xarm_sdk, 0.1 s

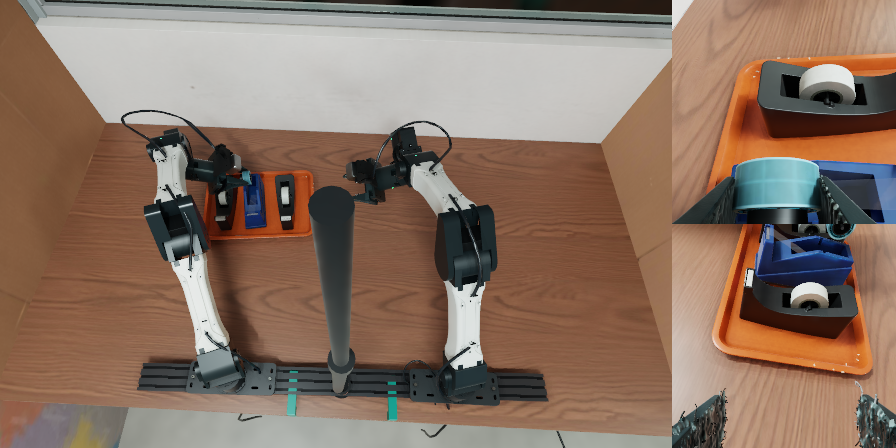R 458 -1 160, 4 87 -49, 95 12 29, 59. L 509 288 118, 24 -80 -55, -97 -17 -17, 37. Camera -107 17 1025, 47 1 -88, 4 -100 1
right.set_servo_cartesian([457.7, -1.4, 160.1, 149.2, -55.0, 123.6])
right.set_gripper_position(544)
left.set_servo_cartesian([508.9, 288.1, 118.0, -163.1, -54.6, -93.8])
left.set_gripper_position(344)

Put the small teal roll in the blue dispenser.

right.set_servo_cartesian([457.5, -1.5, 160.1, 149.4, -55.1, 123.4])
right.set_gripper_position(542)
left.set_servo_cartesian([508.3, 287.9, 116.4, -163.7, -54.6, -93.2])
left.set_gripper_position(0)
